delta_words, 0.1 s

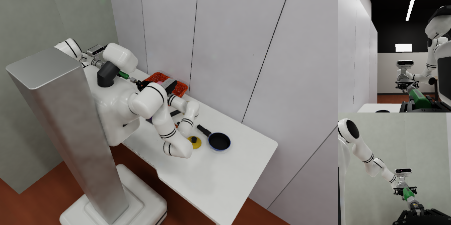R -158 706 900, -80 -3 60, 60 1 80, 12. L -262 703 980, 78 -11 -61, -61 1 -79, 28. Camera 1027, 0 72 70, 100 0 0

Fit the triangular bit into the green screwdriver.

R left 5 away 4 tipaway 0 close 12 L down 1 away 1 tipaway 0 close 27
